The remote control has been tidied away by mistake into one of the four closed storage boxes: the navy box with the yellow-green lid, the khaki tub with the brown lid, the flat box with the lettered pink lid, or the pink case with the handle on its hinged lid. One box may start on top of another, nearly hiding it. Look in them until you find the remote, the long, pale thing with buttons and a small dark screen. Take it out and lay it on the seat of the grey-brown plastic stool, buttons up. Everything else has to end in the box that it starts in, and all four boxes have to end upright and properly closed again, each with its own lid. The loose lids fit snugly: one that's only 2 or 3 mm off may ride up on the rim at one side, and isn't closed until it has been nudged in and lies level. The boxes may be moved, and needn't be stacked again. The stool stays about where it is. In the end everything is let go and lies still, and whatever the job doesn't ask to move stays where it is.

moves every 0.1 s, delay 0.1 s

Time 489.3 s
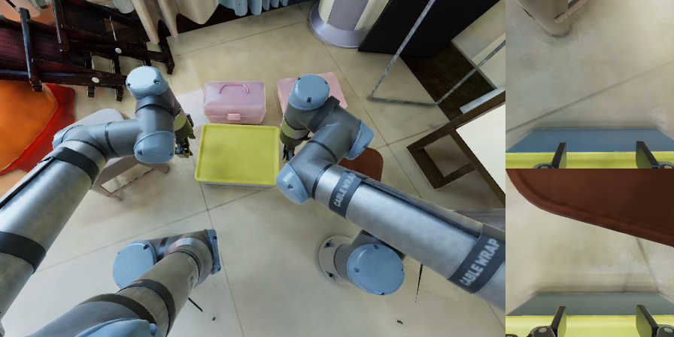C572 R528663319500600501494501400063 L444663324500600500506500600064

R500505500 L500505500
R500505500 L500505500
R500505500 L500505500
R500505500 L500505500
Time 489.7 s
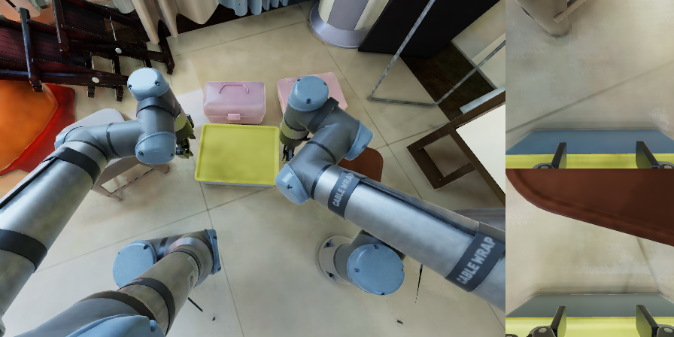C572 R528664319500600501494501400063 L444664324500600500506500600064

R500505500 L500505500
R500504500 L500504500
R500503500 L500503500
R500503500
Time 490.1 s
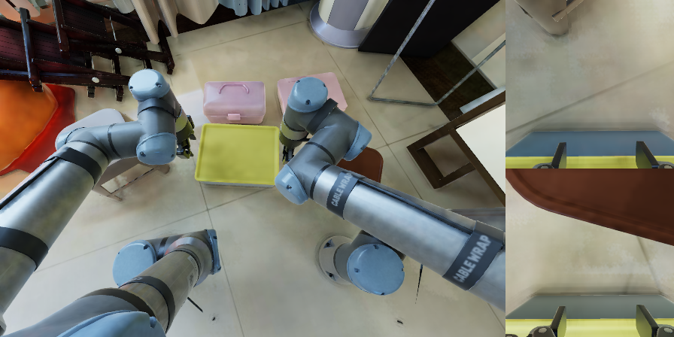C572 R528665319500600501494501400063 L444665324500600500506500600064

hold
hold
hold
hold
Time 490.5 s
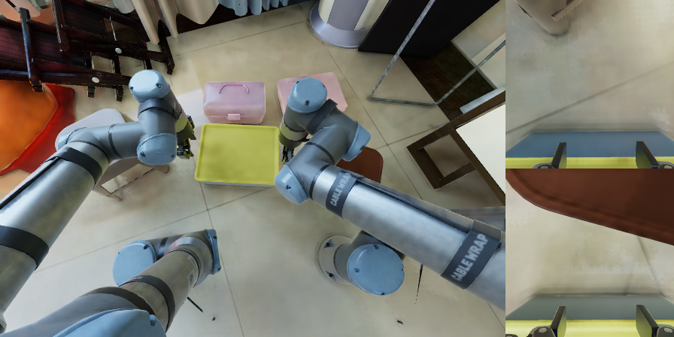C572 R528666319500600500494500400063 L444666324500600500506500600064

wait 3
R500503500 L500503500
R500507500 L500507500
R500512500 L500512500
R500516500 L500516500
R500518500 L500519500
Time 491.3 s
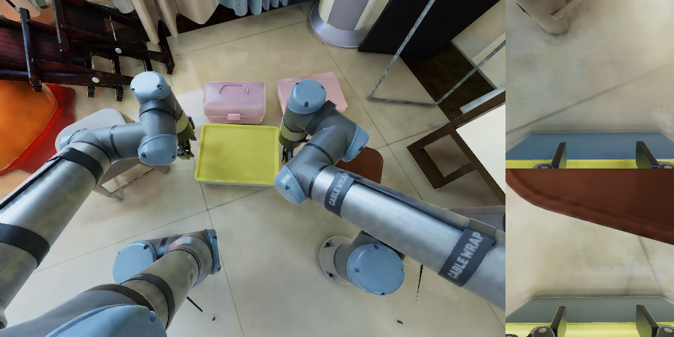C572 R528668319500600500494500400063 L444668324500600500506500600064

R500520500 L500520500
R500517500 L501517500
R500514500 L501514500
R497509500 L503509500
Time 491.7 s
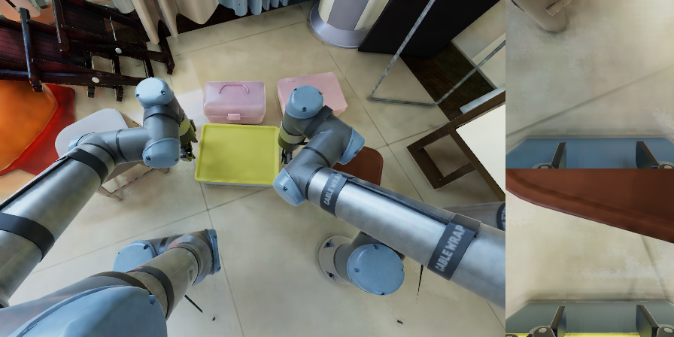C572 R528672319500600500494500400063 L444672324500600500506500600064

R495505500 L506505499
R493503500 L507503499
R492501500 L508501499
R494500500 L506500500
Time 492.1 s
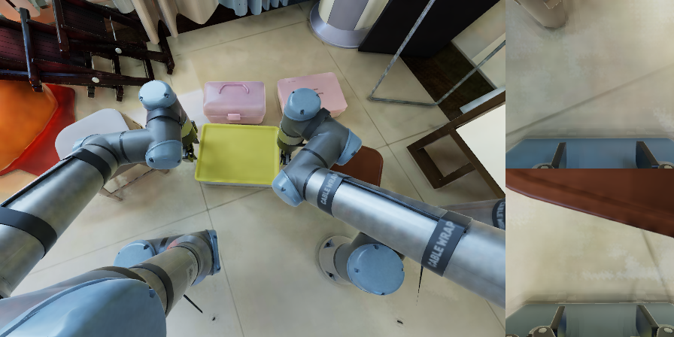C572 R527674319500600500494500400063 L445673324500600500506500600064

R495499501 L504500500
R497496501 L502497500
R497493501 L502494500
R497488501 L502489500
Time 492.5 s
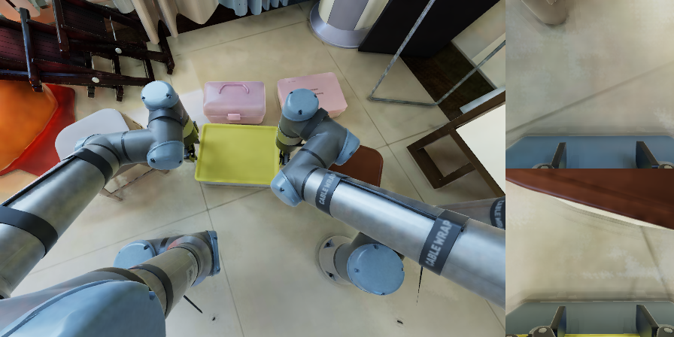C572 R527674318501600500494500400063 L446673323500600500506500600064

R497483501 L502484500
R497478501 L502480500
R497475501 L502477500
R497474501 L502475501
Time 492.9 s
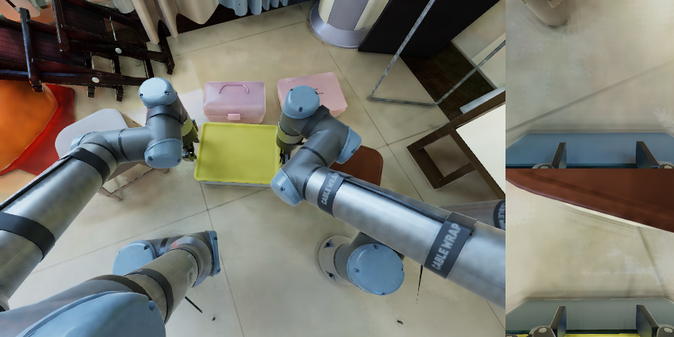C572 R527670318501600500494500400063 L446670323500600500506500600064

R497473501 L502475501
R497475501 L502476501
R497474501 L502476500
R497474501 L501476500
